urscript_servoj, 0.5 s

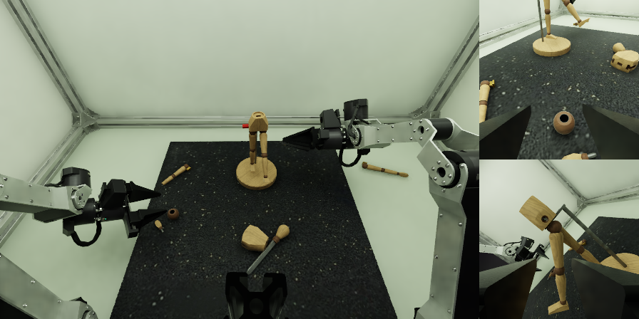R joints 3 124 83 0 -83 7, 444 -93 167, 3 100 -8, 64 -9 -76, 38. L joints 21 96 36 -10 61 70, 308 244 70, 45 -76 -46, -87 -50 -3, 56. Camera -44 9 591, 70 4 -71, 3 -100 -3
servoj([0.0550, 2.1672, 1.4400, -0.0035, -1.4515, 0.1191]) # right
rq_move(146) # right
servoj([0.3746, 1.6735, 0.6291, -0.1829, 1.0641, 1.2236]) # left
rq_move(93) # left

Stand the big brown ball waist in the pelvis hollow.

servoj([0.0530, 2.1659, 1.4400, -0.0059, -1.4533, 0.1165]) # right
rq_move(145) # right
servoj([0.4255, 1.7111, 0.5709, -0.1691, 1.0394, 1.2887]) # left
